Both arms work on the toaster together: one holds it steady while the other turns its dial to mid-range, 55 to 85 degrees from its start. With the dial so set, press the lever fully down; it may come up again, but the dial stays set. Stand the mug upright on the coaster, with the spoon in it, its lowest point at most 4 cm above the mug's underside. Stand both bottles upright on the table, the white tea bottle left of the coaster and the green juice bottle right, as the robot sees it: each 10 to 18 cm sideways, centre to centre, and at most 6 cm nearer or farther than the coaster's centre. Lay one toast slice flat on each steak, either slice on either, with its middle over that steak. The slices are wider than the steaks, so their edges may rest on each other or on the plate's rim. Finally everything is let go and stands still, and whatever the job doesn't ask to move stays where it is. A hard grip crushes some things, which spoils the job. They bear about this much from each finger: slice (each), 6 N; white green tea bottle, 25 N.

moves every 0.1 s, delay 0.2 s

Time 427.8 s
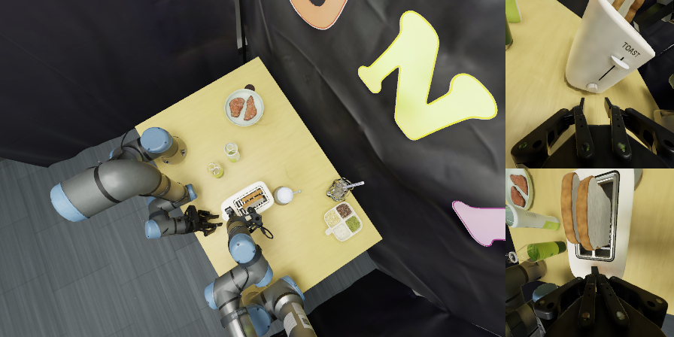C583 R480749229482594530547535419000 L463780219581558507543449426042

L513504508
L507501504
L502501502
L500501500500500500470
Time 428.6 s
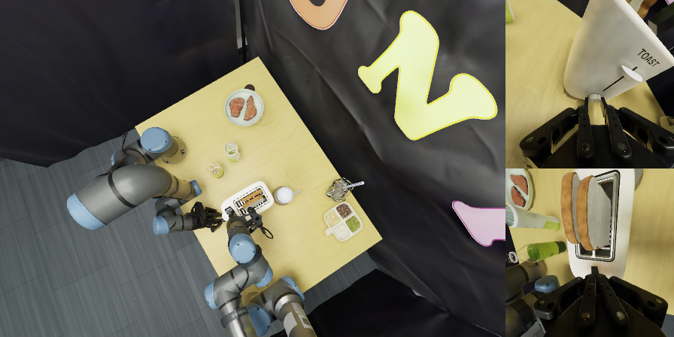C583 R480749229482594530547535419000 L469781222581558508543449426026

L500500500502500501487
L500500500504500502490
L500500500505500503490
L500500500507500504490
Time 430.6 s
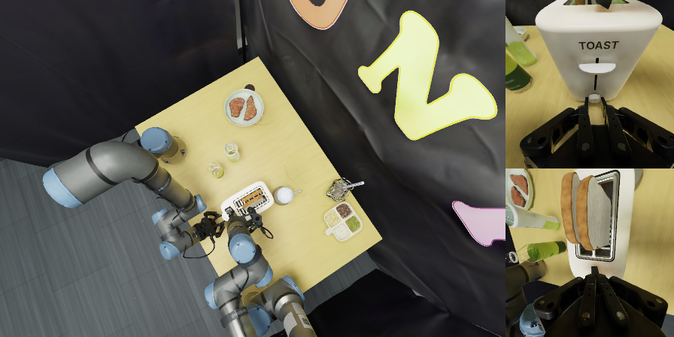C583 R480749229482594530547535419000 L468782223563567539550503414026

L500500500512500507490
L500500501512500507490
L500500500512500507490
L500500500512500507490
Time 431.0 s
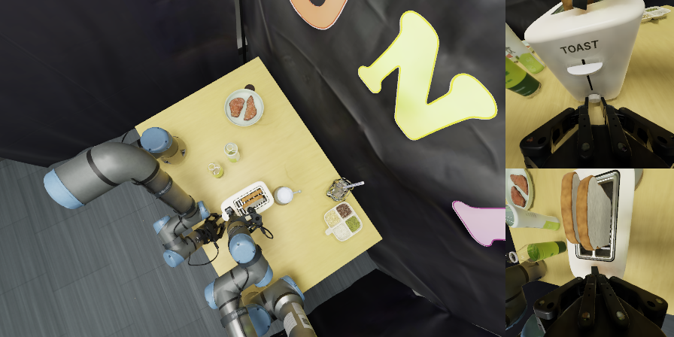C583 R480749229482594530547535419000 L468782223557566549549520415026

L500500500513500507490
L500500501513500507490
L500500501513500507490
L500500500513500508490
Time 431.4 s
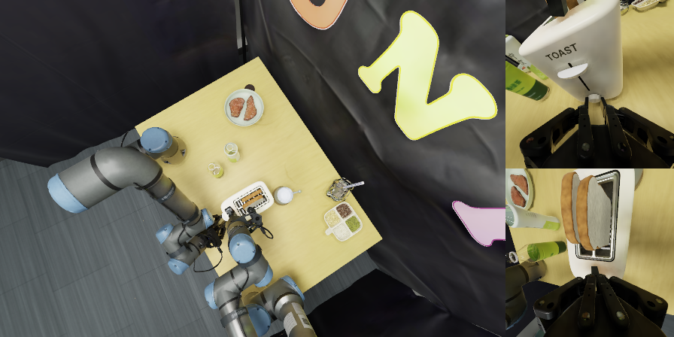C583 R480749229482594530547535419000 L468782223552562559547537420026

L500500500513500508490
L500500500512500507490
L500500500510500506490
L500500500507500504490
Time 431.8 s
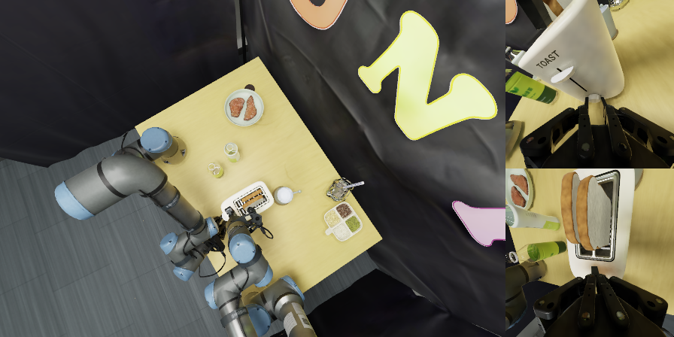C583 R480749229482594530547535419000 L468781224546557568542554427026

L500500500506500503490
L500501500503500502490
hold
hold
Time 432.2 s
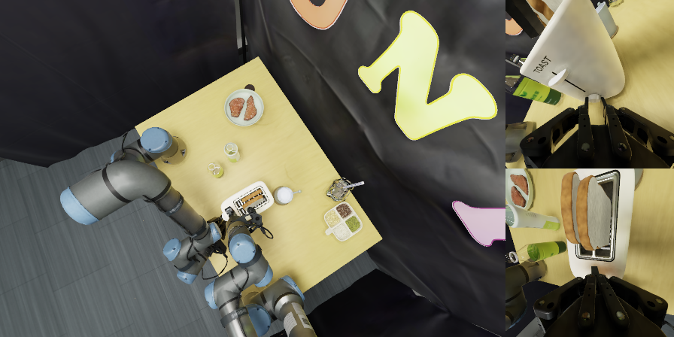C583 R480749229482594530547535419000 L468781224543552574540562432026

hold
hold
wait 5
L500501500500500500514
L500501500500500500509
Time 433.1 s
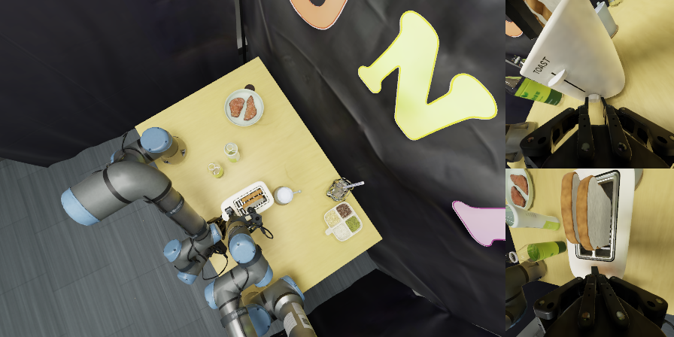C583 R480749229482594530547535419000 L468781224543552574539563433026

L492498495500500500509
L484495490
L481489488497500498464
L485485490493500496466
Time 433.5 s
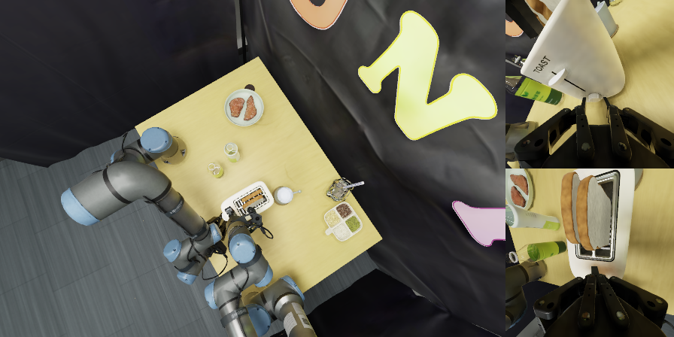C583 R480749229482594530547535419000 L468781224543552574539563433036

L493480494488500493467
L497478497485500492483
L502469499479500488500
L503462500475500486500
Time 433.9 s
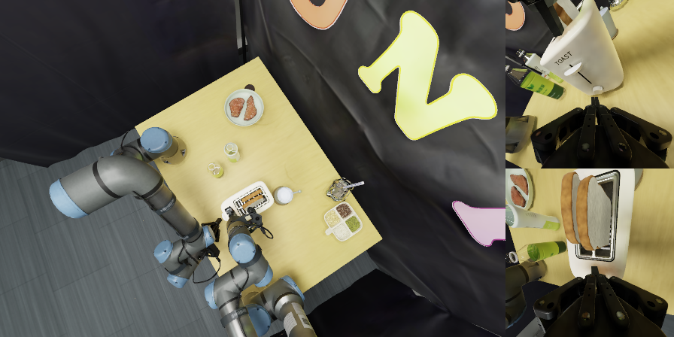C583 R480749229482594530547535419000 L462777220545555570541557429002

L503459500473500485500
L503462500475500487500
L503471500480500490500
L503477501484499492500
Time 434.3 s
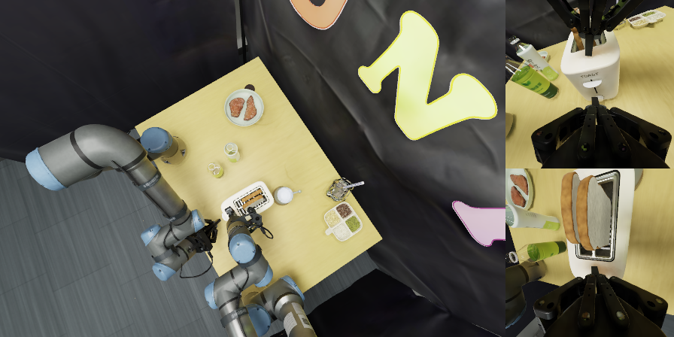C583 R480749229482594530547535419000 L463763220555567550549523416000

L507486504490499495500
L511489507493500496500
L514500508497500498500
L512508507
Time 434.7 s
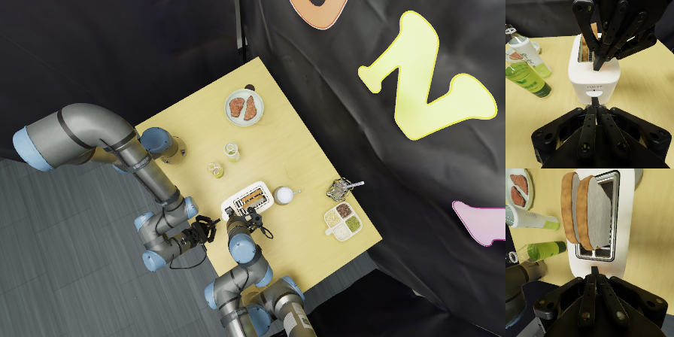C583 R480749229482594530547535419000 L464756220561569538550503414000

L507517504
L503522502
L500524500
L500524500
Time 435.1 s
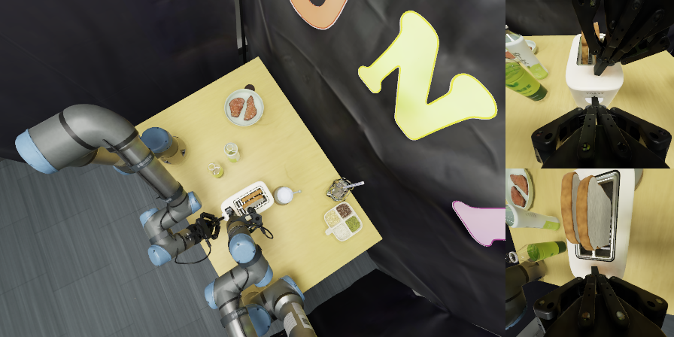C583 R480749229482594530547535419000 L468758223562570536550499414000

L500522500
L500520500
L500512500
L500506500
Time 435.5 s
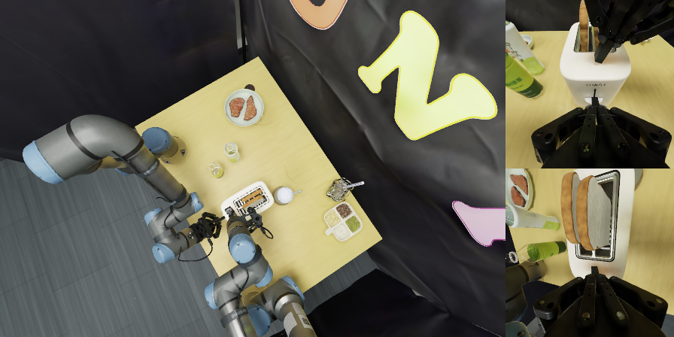C583 R480749229482594530547535419000 L468767223562570536550499414000

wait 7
L500501500
L500502500
L500502500
L500502500
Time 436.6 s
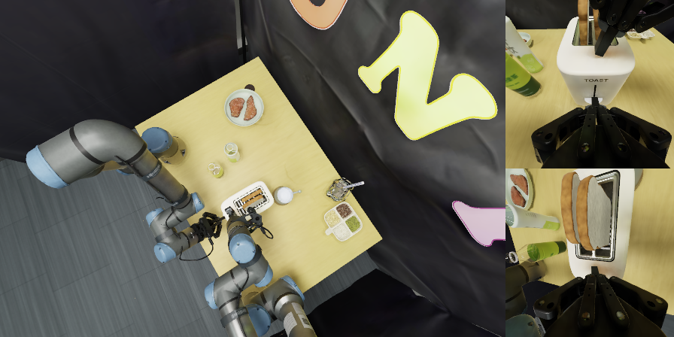C583 R480749229482594530547535419000 L468769223562569536550500414000

L500502500
L500500500
hold
L499499500
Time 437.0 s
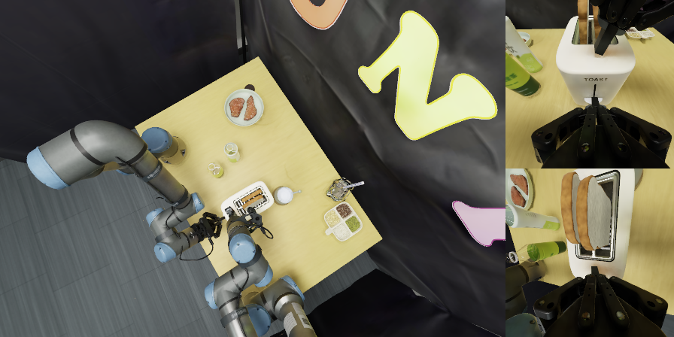C583 R480749229482594530547535419000 L468769223563569536550499414001

L499499499
L499498498
L500498498
L500498498
